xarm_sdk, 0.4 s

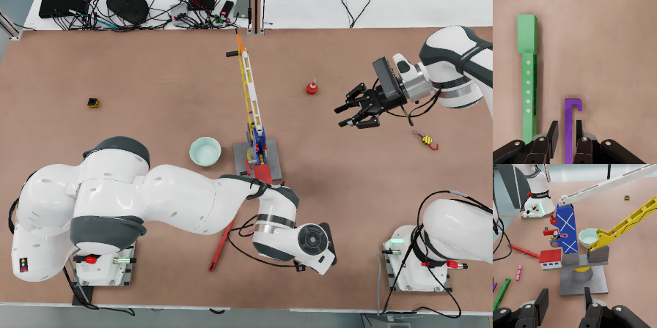R 336 -243 304, -14 80 -58, 99 13 -5, 45. L -18 -124 25, 3 -2 -100, -99 -14 -3, 24. Camera -124 9 1060, 38 3 -93, 2 -100 -3
right.set_servo_cartesian([335.6, -242.8, 303.6, -174.6, -54.6, 93.2])
right.set_gripper_position(433)
left.set_servo_cartesian([-18.0, -124.4, 25.0, -178.4, -1.1, -82.0])
left.set_gripper_position(229)

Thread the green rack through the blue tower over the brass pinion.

right.set_servo_cartesian([335.6, -242.7, 303.6, -174.5, -54.6, 93.2])
right.set_gripper_position(437)
left.set_servo_cartesian([6.9, -101.3, 121.0, -178.6, 0.4, -83.9])
left.set_gripper_position(386)
